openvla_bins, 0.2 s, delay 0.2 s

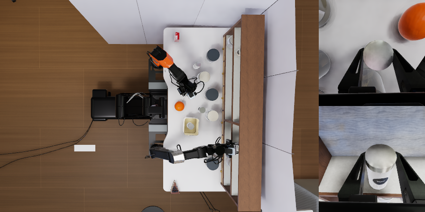R 484 251 1639, 98 0 20, -1 100 3, 42. L 194 -89 1904, 24 42 88, -87 50 0, 42. Camera 2001, 1 3 -100

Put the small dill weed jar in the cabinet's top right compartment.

129 128 130 128 128 128 76 128 128 130 128 128 128 75
